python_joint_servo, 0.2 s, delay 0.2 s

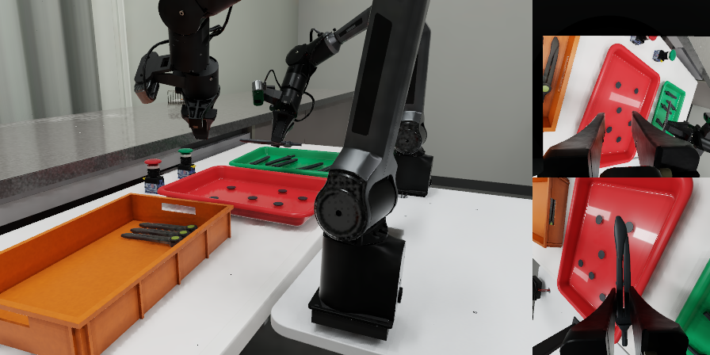R joints -2 95 -57 42 64 -40, 293 -175 113, 5 60 -80, 34 -76 -55, 12. L joints -12 85 -60 -35 48 -22, 310 120 185, 30 -49 -82, 32 -76 57, 32. Camera -89 745 293, 39 -88 -27, -91 -41 0
right.servo_j([-0.042, 1.658, -0.998, 0.742, 1.111, -0.700])
right.gripper.move(0.012)
left.servo_j([-0.214, 1.491, -1.056, -0.611, 0.840, -0.383])
left.gripper.move(0.032)

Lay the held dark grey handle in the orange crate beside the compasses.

right.servo_j([0.074, 1.651, -1.029, 0.993, 1.155, -0.404])
right.gripper.move(0.004)
left.servo_j([-0.150, 1.524, -1.092, -0.893, 0.935, -0.347])
